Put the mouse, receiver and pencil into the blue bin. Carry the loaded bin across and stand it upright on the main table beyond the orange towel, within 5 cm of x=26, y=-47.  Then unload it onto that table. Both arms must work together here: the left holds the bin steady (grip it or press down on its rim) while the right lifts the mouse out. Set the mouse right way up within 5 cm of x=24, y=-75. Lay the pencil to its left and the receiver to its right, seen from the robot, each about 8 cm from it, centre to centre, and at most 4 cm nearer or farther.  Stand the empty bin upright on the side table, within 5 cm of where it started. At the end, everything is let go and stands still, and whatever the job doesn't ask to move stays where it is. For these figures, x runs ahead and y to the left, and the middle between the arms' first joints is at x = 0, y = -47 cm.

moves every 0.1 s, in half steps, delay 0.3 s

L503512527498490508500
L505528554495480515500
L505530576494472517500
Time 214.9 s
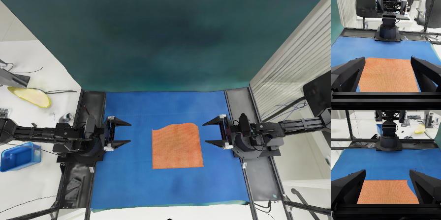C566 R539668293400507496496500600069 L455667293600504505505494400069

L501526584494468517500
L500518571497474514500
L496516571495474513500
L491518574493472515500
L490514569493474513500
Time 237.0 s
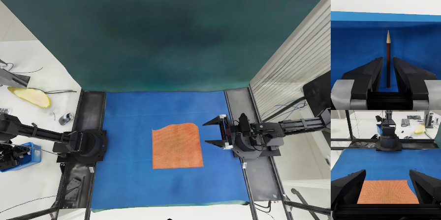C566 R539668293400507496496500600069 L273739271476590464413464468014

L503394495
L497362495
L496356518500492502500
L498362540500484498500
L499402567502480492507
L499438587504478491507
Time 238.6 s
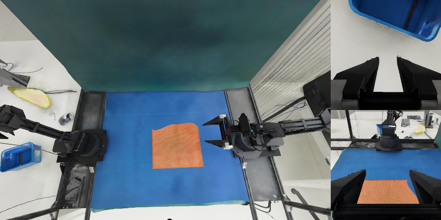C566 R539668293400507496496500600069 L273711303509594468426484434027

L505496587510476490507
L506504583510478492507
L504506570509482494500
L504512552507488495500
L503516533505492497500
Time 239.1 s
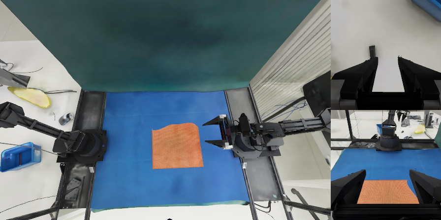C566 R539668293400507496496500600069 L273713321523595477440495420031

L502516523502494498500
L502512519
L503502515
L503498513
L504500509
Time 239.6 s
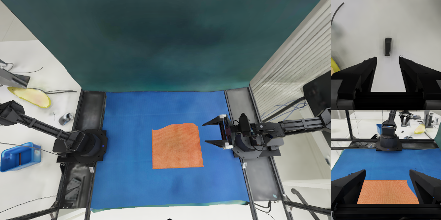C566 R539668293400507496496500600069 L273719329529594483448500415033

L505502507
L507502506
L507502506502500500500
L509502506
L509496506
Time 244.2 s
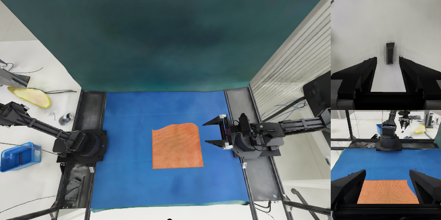C566 R539668293400507496496500600069 L275731329528595483445501417033

L497516487
L497520487
L498524487
L500524490
L498524489
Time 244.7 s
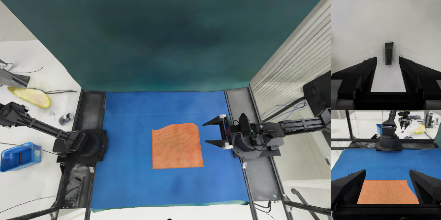C566 R539668293400507496496500600069 L274733328526595483444501417033

L498526489
L500524490
L500524488
L498522489
L500524488
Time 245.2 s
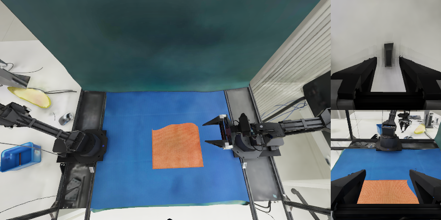C566 R539668293400507496496500600069 L274736328526595483444501417033

L498524489
L500522490
L500522490
L498522489
L498522489
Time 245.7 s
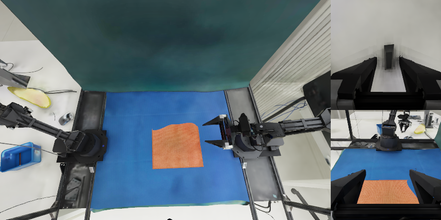C566 R539668293400507496496500600069 L274739328526595483444501417033

L500524488
L500500500500500500500
hold
L500500500
L498498500
L498496498
L498496500
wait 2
L496498499500500500467
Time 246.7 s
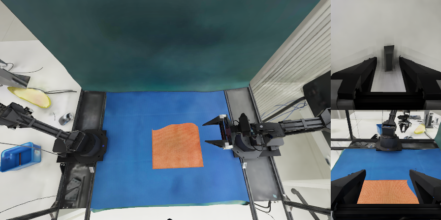C566 R539668293400507496496500600069 L274740328526595483444501417033

L496498499500500500467
L496498499500500502481
L496498499502500502489
L496498501502500502489
L496498499500500502489
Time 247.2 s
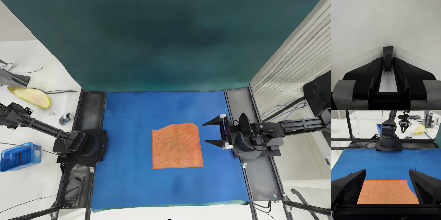C566 R539668293400507496496500600069 L275740328527595483444501417012

L496472499500508502490
L496448499500514500490
L496408499502524502490
L491378502503532505490
L494366491501536504490
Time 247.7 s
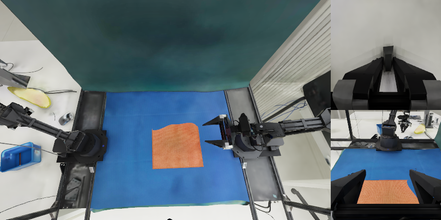C566 R539668293400507496496500600069 L275739328527595482443501418012

L496364479501538504490
L505380446501536504490
L508398418500536502490
L514436403498526500490
L512466398498516500490
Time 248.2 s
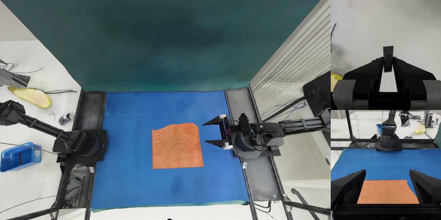C566 R539668293400507496496500600069 L275719326524595478426503433012

L514484403498512500490
L509492436498508500490
L508494438498508500490
L510496429498510500490
L514494413498512500490
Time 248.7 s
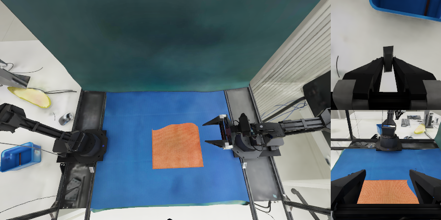C566 R539668293400507496496500600069 L278705308519595474413504451012

L516494403498510500490
L514496409498510500490
L512498423496508499490
L511498437496508499490
L509498447498508500490
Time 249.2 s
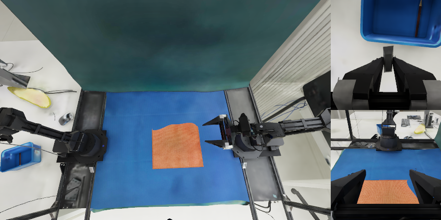C566 R539668293400507496496500600069 L281705294519594473409506459012

L506498452498506500490
L504498458
L504498468
L503498474498504502490
L503498474
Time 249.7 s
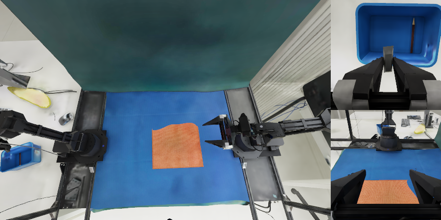C566 R539668293400507496496500600069 L283704283518594472407507464012

L502498472
L504498470498502500490
L504500472
L501500476
L500498482
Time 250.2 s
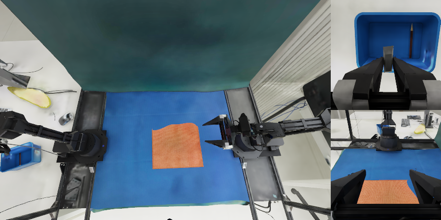C566 R539668293400507496496500600069 L284704279517594471406507465012

L499498485
L500498488
L500500488
L500500490
L500500490
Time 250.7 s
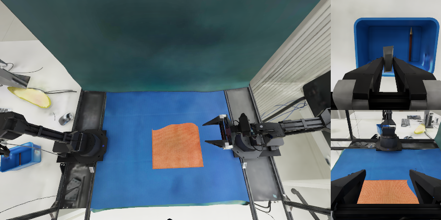C566 R539668293400507496496500600069 L285704277517594471406507466012

L500498488
L500498488
L500498488
L500500488
L500500488
L500498490
L499498496
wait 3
L513518498500502488490
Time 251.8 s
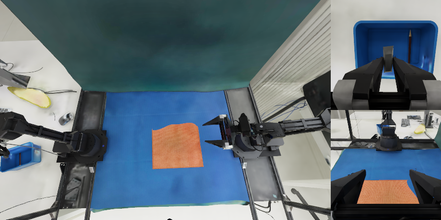C566 R539668293400507496496500600069 L285704276517594471406506466012

L527536497502502478490
L539560498504502468490
L546576497506500462490
L539568500504500468490
L531572500503500476490
L524580501504500482490
L518574502503500486490
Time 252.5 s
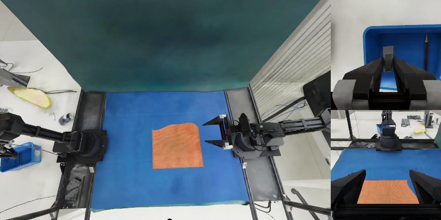C566 R539668293400507496496500600069 L291712275532591472408522468012

L512574502502500490490
L508576502501498494490
L506574501
L506564501
L508548502
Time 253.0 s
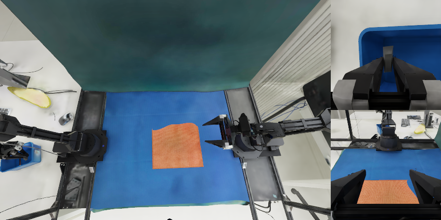C566 R539668293400507496496500600069 L294726275539588473410531470012

L508536502
L508530500
L508528500
L510522500
L508516502
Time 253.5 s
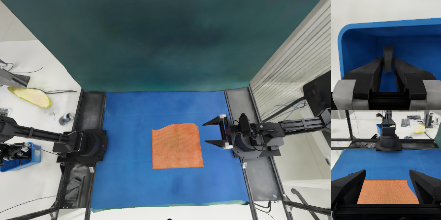C566 R539668293400507496496500600069 L294734275539588473410531470012

L508512500499498496514
L508512502499498496510
L508512502499498496507
L508514502
L508512500
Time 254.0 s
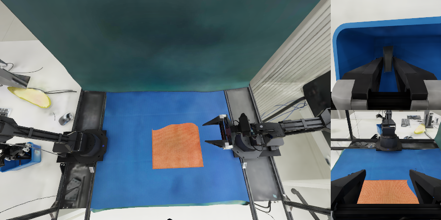C566 R539668293400507496496500600069 L294736275539588473410531470013

L506510499
L508482502
L508456502
L504414503
L497384504
L503374517501506504540
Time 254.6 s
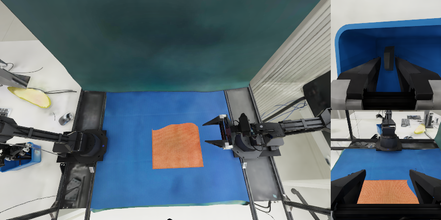C566 R539668293400507496496500600069 L295735275541587473411533469021

L510380531501516506540
L518416553500530508534
L522450572500540510515
L529482577500544508506
L532498574500546510500
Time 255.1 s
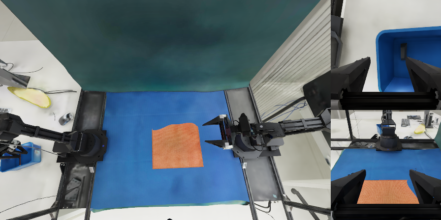C566 R539668293400507496496500600069 L297712277539588471409532474058

L532504572500546508500
L530504571502546509500
L532506574502544509500
L532506572502544509500
L534508574503546507500
